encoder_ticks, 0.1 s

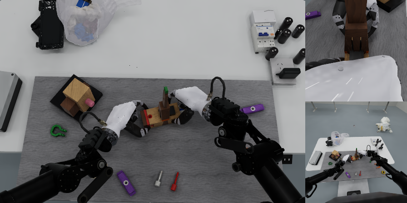R joints 39 -9 48 58 -112 27 -6, 466 -47 67, -20 74 -64, 97 26 -1, 50, tips -57 106 187, -62 177 204, -63 120 151, -83 124 141, -103 129 132. L joints -39 8 -13 -63 73 24 16, 448 26 59, 9 -86 -50, 99 11 0, 51, tips 36 104 188, 38 189 198, 43 127 147, 64 131 139, 85 135 132. Camera 150 3 977, 36 1 -93, 2 -100 0
2495,1947,2597,2713,777,2360,1978,50,-57,106,187,-62,177,204,-63,120,151,-83,124,141,-103,129,132,1601,2136,1898,1330,2883,2326,2230,51,36,104,188,38,189,198,43,127,147,64,131,139,85,135,132

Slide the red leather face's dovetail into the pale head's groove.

2495,1944,2598,2715,777,2361,1978,0,-57,106,187,-62,177,204,-63,120,151,-83,124,141,-103,129,132,1601,2135,1897,1332,2883,2326,2230,53,36,105,188,38,189,198,43,127,147,64,131,139,85,135,132
